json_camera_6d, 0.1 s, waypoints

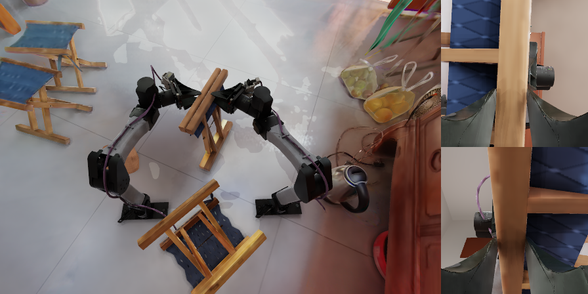R -20 -198 798, -80 -52 29, 1 47 88, 31. L -90 -202 806, 91 -35 23, 3 -49 -87, 34. Camera 990, 1 -46 -89
{"right": {"position": [-0.020, -0.198, 0.798], "rotation": [0.597, -0.711, 0.371, 0.012, 0.470, 0.883], "gripper": 0.031}, "left": {"position": [-0.090, -0.202, 0.806], "rotation": [-0.418, -0.795, 0.439, 0.029, -0.495, -0.869], "gripper": 0.034}}

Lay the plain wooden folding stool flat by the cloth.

{"right": {"position": [-0.027, -0.196, 0.798], "rotation": [0.575, -0.717, 0.393, -0.006, 0.477, 0.879], "gripper": 0.025}, "left": {"position": [-0.084, -0.195, 0.792], "rotation": [-0.364, -0.819, 0.444, 0.016, -0.482, -0.876], "gripper": 0.029}}
